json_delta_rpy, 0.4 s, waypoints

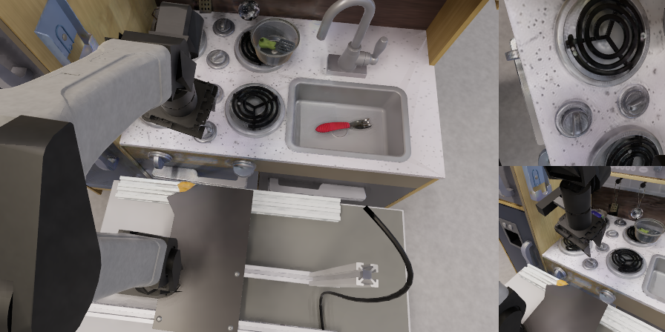R 278 -38 165, 28 12 -95, 94 -22 25, 41. Camera -4 -143 703, 35 3 -94, 10 -100 0

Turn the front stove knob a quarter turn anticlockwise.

{"arm": {"position": {"x": -21.1, "y": -8.5, "z": 38.3}, "rotation": {"roll": 10.1, "pitch": -10.8, "yaw": 1.2}, "grip": 0.67}}
